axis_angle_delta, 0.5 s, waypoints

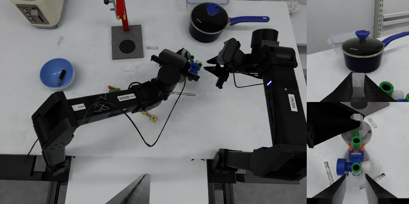R 327 -227 157, 34 63 -70, 89 -46 1, 26. L 367 -140 169, 88 -45 -18, -46 -89 -1, 14. Camera -10 -33 769, 31 -1 -95, 1 -100 1

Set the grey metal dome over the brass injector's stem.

right position: 0.0 0.0 0.0; rotation: -0.88 0.43 -0.22 0.1
left position: 0.0 0.0 -0.1; rotation: -0.55 -0.29 -0.78 0.2; gripper: 2.4
